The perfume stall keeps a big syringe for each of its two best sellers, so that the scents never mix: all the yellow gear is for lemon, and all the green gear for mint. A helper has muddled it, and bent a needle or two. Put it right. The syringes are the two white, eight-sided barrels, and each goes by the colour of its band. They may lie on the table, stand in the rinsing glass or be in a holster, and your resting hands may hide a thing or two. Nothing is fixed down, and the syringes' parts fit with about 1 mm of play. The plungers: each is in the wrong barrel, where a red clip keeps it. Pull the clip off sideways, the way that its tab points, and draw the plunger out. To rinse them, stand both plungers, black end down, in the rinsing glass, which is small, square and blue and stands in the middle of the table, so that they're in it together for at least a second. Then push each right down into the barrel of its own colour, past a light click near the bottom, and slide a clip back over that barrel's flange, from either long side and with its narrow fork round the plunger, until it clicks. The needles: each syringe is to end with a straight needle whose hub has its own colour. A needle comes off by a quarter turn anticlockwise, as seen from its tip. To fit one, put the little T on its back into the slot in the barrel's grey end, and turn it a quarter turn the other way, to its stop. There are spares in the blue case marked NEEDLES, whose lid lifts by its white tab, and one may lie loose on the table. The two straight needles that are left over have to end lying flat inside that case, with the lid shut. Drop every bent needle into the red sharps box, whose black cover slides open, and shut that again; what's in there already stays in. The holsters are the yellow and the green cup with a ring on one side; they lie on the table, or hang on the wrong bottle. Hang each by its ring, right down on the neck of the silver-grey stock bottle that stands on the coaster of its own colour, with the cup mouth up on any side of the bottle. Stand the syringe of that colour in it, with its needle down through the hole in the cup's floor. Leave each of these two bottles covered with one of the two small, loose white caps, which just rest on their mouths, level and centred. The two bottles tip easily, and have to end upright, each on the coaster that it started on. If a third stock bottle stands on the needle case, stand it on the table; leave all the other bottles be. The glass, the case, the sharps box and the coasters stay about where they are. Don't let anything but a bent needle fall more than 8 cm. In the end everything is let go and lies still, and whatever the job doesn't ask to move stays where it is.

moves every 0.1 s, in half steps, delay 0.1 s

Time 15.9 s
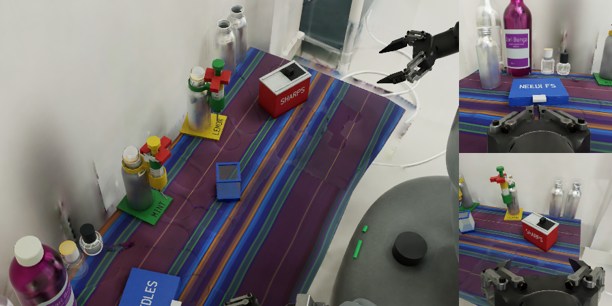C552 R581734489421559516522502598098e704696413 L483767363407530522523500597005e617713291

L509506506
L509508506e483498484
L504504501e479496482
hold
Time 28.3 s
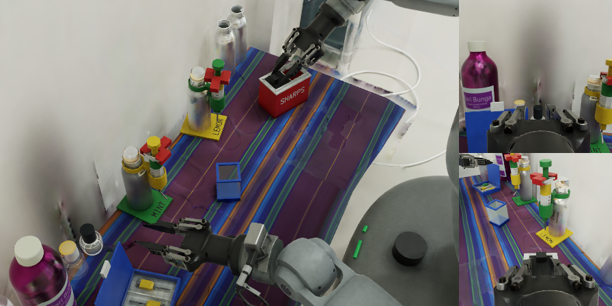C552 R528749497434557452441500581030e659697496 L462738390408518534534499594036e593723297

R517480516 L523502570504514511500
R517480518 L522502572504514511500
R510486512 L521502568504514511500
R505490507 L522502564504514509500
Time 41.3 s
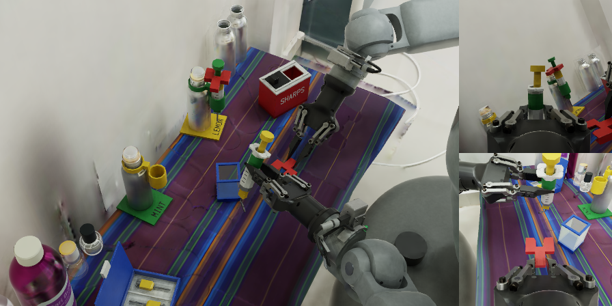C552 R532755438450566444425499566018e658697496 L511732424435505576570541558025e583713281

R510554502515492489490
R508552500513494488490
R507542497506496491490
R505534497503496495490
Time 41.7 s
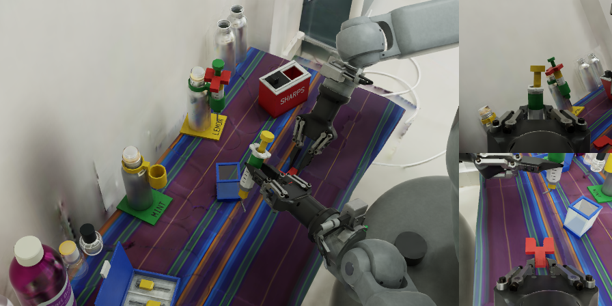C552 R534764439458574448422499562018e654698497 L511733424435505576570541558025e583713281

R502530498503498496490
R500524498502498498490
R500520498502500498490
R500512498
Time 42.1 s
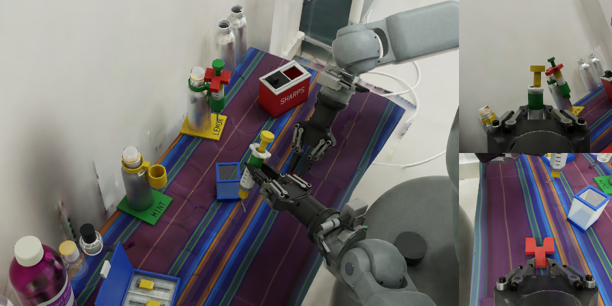C552 R535769439460576449421500561018e652699496 L511733424435505576570541558025e583713281

R500510498
R500512498e493496505
R500516498e493496505
R502516498
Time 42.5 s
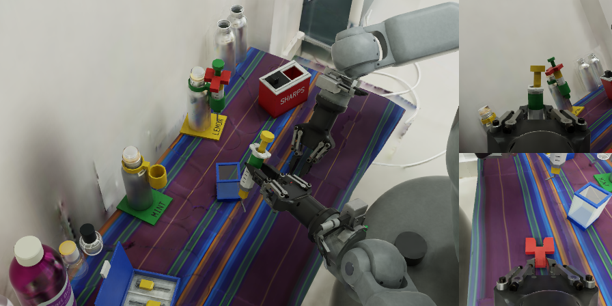C552 R534771439460576449421500561018e651699497 L511733424435505576570541558025e583713281

R502514500
R500508500
R500508500
R502506500
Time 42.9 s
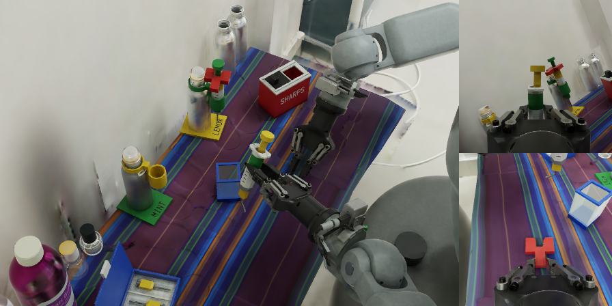C552 R534772439460576449421500561018e651699497 L511733424435505576570541558025e583713281

R502506500
R502508500
R502508500
R502506500
R502506500
R502508500
R502508500
R502506500
R502506500
R502508500
R502508500500500498514 L496502497501498496490
R502506500500500498513 L493504494500496492490
R505502503500500498511 L486508489497494485490
R507492506 L483510484494492480490
R511472515500498500500 L482510480493490476490
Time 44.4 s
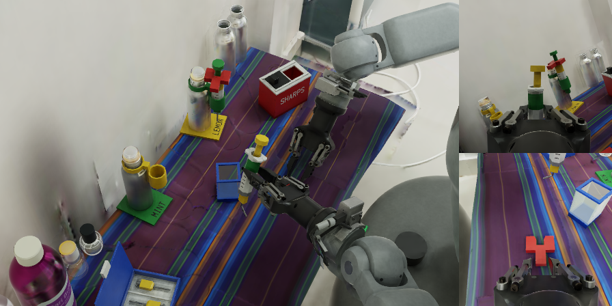C552 R535772440461576449421500561029e651699497 L509735423433512573572536559025e584713281

R514456521 L486510481495490473490
R504438519498490500500 L493510482495490473490
R496428509496482499500 L500512482495490474490
R488446508498486502500 L502504488497494483490
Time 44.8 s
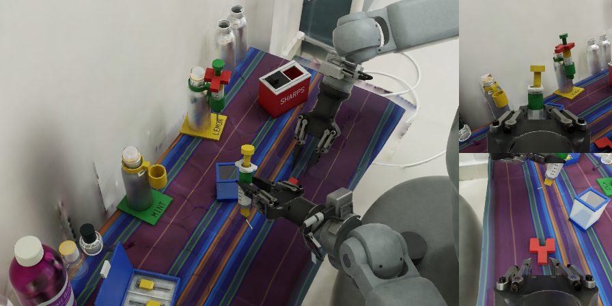C552 R537763442465576445417502556029e651694500 L507740419432530567573525563025e587714282

R486452499498484500500 L504502493498494487490
R484442491495478497500 L506506493498494487490e520508510
R472436488494478501500 L506506493498494487490
R473442484496478499510 L501502494497498493490
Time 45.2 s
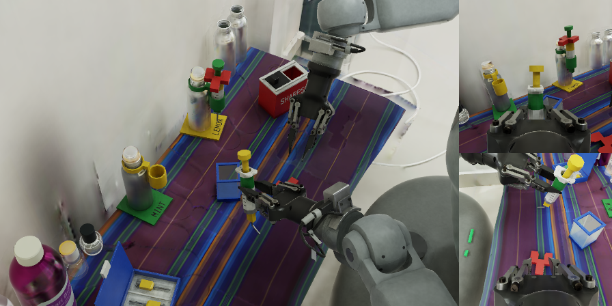C552 R534751441473574439411504544029e643692503 L508742417433538564573518566025e590715283

R473440480498476498510 L500496498
R471440482498476498507e419472516 L498496498
R468444479503476496500e411460517 L498496498
R469448481509476494500 L498496498
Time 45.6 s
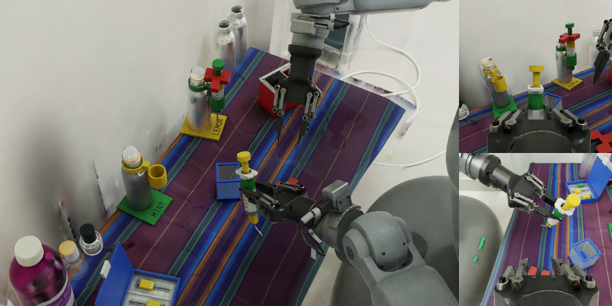C552 R529738438485574434404506529037e628689505 L508742417434540563573517566025e590715284

R468450475509478496500
R463450472511480496500
R459450471514480493500e394430499 Le487496495
R459452471513480495500e402408502 Le485496495
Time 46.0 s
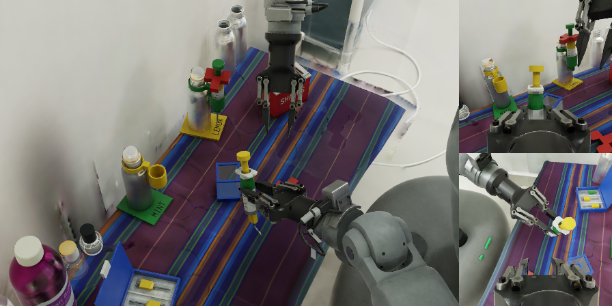C552 R523727434497579438401508515037e610680506 L508742417434540563573518566025e590715284

R462472478520484494500
R466486477520486494500
R467486473517488495500
R473492480513492497500
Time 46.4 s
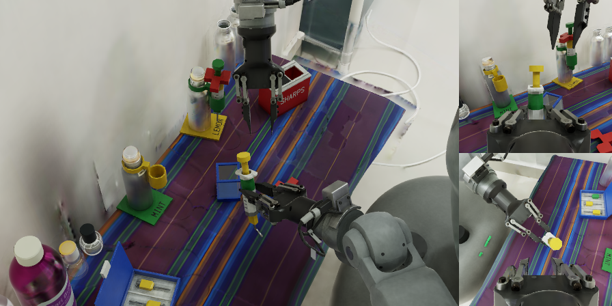C552 R515719430506585448401510505037e593664504 L508742416434540563573518566025e589714283

R477498483511494496500
R482502486511494496500e459450481
R484502487509496498500e467450483 Le485496495
R487504493509496498500 Le481496494
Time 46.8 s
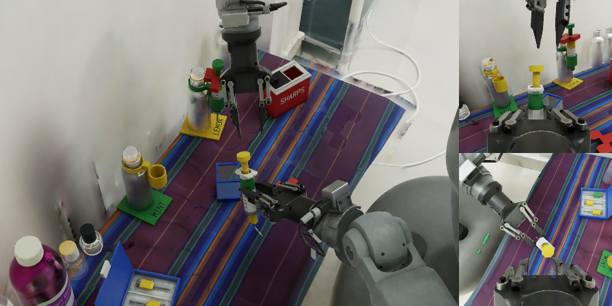C552 R510717427509589454401511502037e584655501 L508742417434540563573518566025e588714283

R491506494507498497500
R489504492504498499500
R489502494504498499500e482456488
R489502494506498499500e480446486
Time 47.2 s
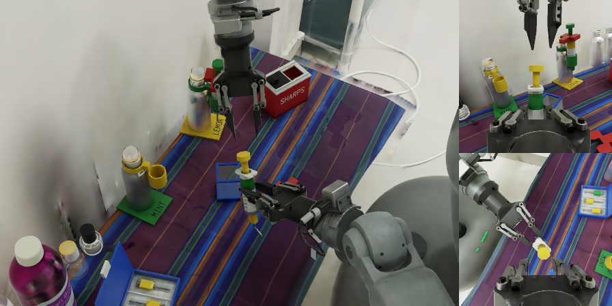C552 R508718425511590457401512501037e580650498 L508742417434540563573518566025e586714282

R492506500508498500500
R500508498
Re496488497 Le488498498
Re498490498 Le488498498
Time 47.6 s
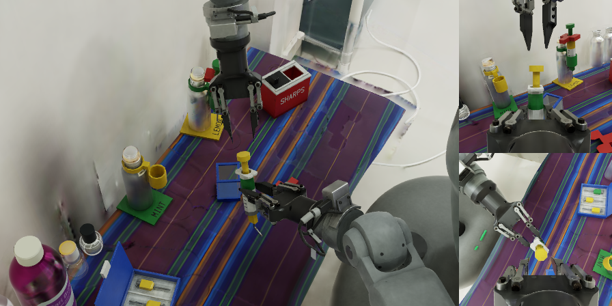C552 R507718425511591460401513500037e578644496 L508742417434540563573518566025e586714282

hold
hold
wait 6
R498506498
R499512494
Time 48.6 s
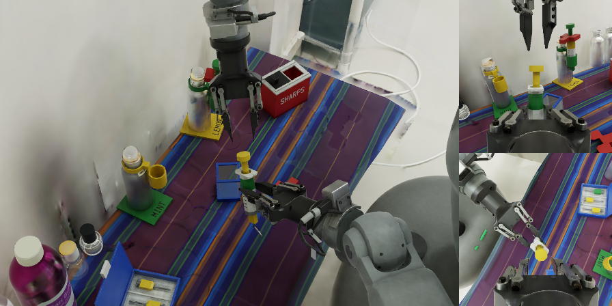C552 R507718425512591460401513500037e577643496 L508742417434540563573518566025e585714282

R500522488498500498500
R501528484e488480487
R503532484e486472487
R506532491
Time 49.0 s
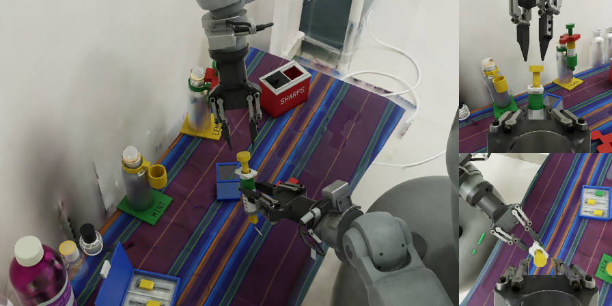C552 R507722422512590459401513500037e576643495 L508742417434540563573518566025e585714282

R508528489
R506518489
R503508495498498498463e493484493
R501502496500498498463e493480493
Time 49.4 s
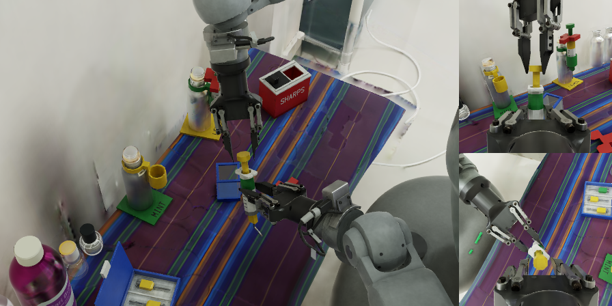C552 R508727420513590459401514500033e575642494 L508742417434540563573518566025e585714282

R497500504502500500473
R497500504502500500477
R499500506500500500477
R499500506500500500477
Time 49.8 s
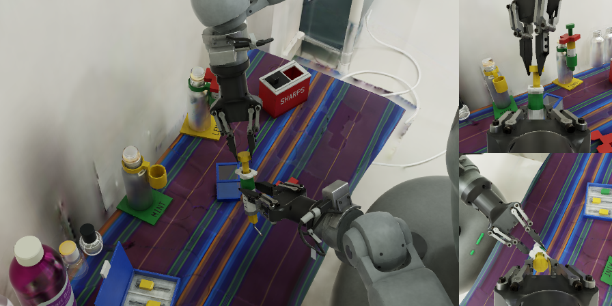C552 R508727420514590460401514499024e574640493 L508741417433540563573518566025e585714282

R496496507
R496490509
R493472517
R491452525e508452502
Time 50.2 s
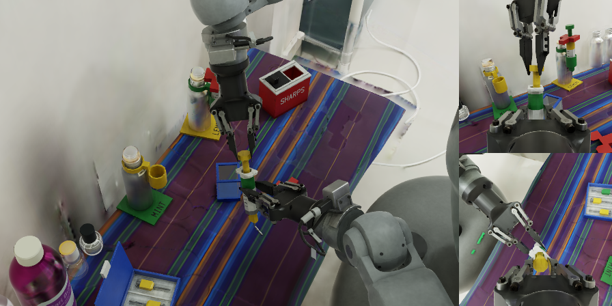C552 R508726420514590460401515498024e574638493 L508741417434540563573517566025e585714282

R487432534e512438500 L498504498
R486424540
R481428543504502503490
R479432545505502503490
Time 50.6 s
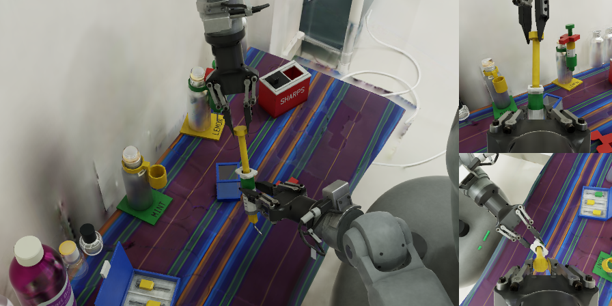C552 R506713426514591460401515498024e575629492 L508741417434540563573518566025e585714282

R470470545515498505490e493452476
R465506544522496504490e479458463
R473546531526494503490
R479558522524494505490
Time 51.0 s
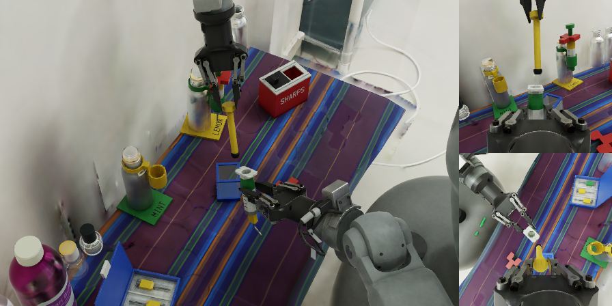C552 R500710435512595471401511498024e574622488 L508741417434540563573518566025e585714282

R489552512518494504490
R494540509512496500490
R494532507510498500490
R493528505508498502490e487492481
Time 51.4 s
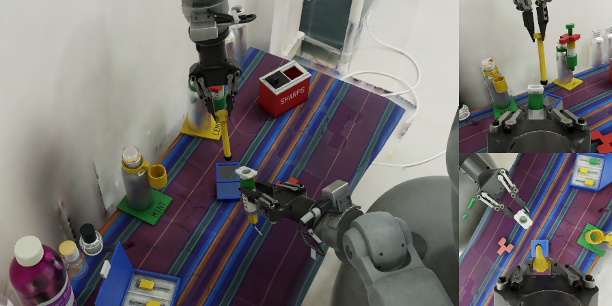C552 R497719438510598483401510496024e570622484 L508741417434540563573518566025e585714282

R495522503508498502490e489490483
R499518506508498502490
R498514502
R500512502502498498490
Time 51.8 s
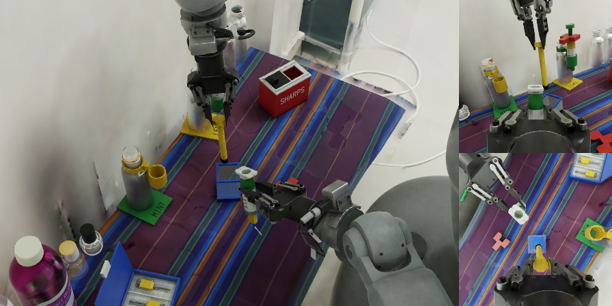C552 R496724439509599488400509495024e568622481 L508741417434540563573518566025e585714282

R500510502504498499490
R498510502
R498510502504500501490
R500510502
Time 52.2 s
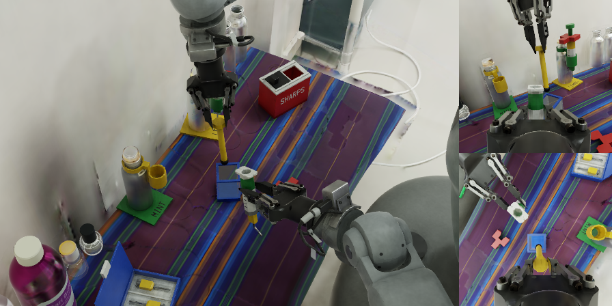C552 R496726439509599490401509495024e567622480 L508741417434540563573518566025e585714282

hold
hold
hold
hold
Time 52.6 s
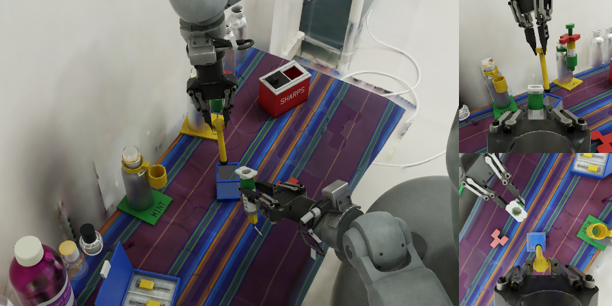C552 R496727439509599491401509495024e566622480 L508741417434540563573518566025e584713281

R501502496502498500490 L502498502504504499490
R499504494504498501490 L501496504508506500490
R500512490506496501490 L501496504513514498490
R500518490506496501490 L505494507517520497490
R504530493 L501492504518524500490
